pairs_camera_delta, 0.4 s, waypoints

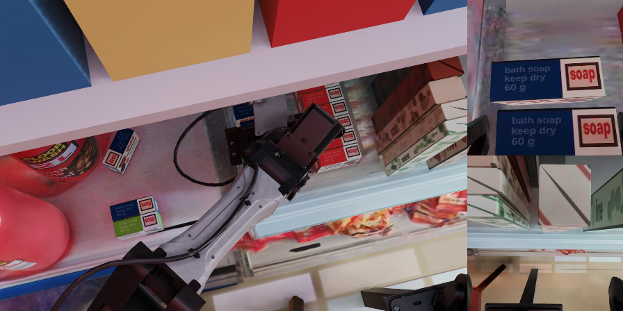R 375 -3 601, -10 -20 97, 97 -22 5, 98. L 48 -50 867, -16 -40 90, 97 -21 8, 91. Camera 885, 0 -25 -97

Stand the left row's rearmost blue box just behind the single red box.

R: position x=+0 y=+0 z=+0 | L: position x=-11 y=-11 z=-48 rotation rx=-0.1 ry=+0.5 rz=+0.1 grip=+1
